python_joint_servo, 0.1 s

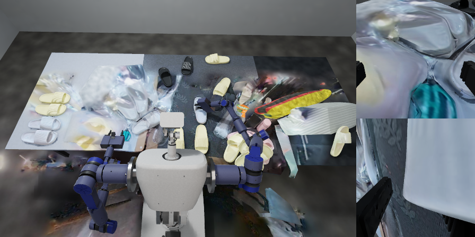R joints -1 64 48 -62 82 57 27, 670 -199 63, 32 65 -68, -22 -65 -73, 36. L joints 72 92 -80 -124 23 29 -16, 383 437 143, 94 1 -35, 0 -100 -2, 82. Camera -183 -27 1412, 48 0 -88, 1 -100 1
right.servo_j([-0.019, 1.121, 0.838, -1.078, 1.435, 0.988, 0.473])
right.gripper.move(0.036)
left.servo_j([1.256, 1.600, -1.388, -2.168, 0.399, 0.509, -0.283])
left.gripper.move(0.082)

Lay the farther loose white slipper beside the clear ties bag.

right.servo_j([-0.017, 1.117, 0.837, -1.083, 1.436, 1.001, 0.487])
left.servo_j([1.216, 1.530, -1.353, -2.192, 0.339, 0.622, -0.283])
left.gripper.move(0.075)
